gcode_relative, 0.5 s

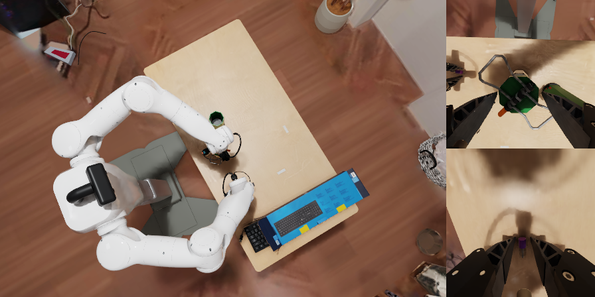R 450 -215 14, 0 0 -100, 100 -5 0, 30. L 452 5 134, 0 0 -100, -10 99 0, 82. Camera 388 -162 1407, 6 12 -99, 90 -43 0

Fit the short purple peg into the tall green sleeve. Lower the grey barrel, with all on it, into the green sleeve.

T1 G91 G1 X0.0 Y0.0 Z0.0 A0.0 B0.0 C0.0 S0.0
T2 G91 G1 X0.0 Y0.0 Z0.0 A0.0 B0.0 C0.0 S55.5
